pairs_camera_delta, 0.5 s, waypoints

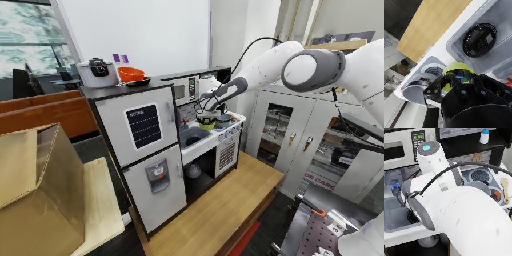R 101 -16 954, 7 74 67, -99 0 10, 38. Camera 479, -5 -88 -48

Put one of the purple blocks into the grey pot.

position x=+1 y=+0 z=+2 rotation rx=+0.4 ry=+0.4 rz=+0.2 grip=-4
